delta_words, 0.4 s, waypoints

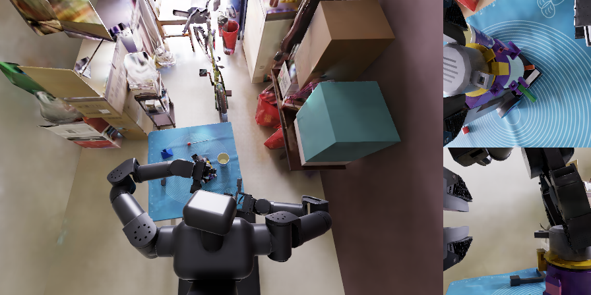R -108 1063 125, -97 7 24, 7 100 -3, 20. L -104 1104 277, 5 96 28, -97 -1 23, 64. Camera 1341, -1 94 35, 100 1 0

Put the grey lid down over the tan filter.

R right 0 tipaway 0 open 1 L down 3 tipaway 0 close 41
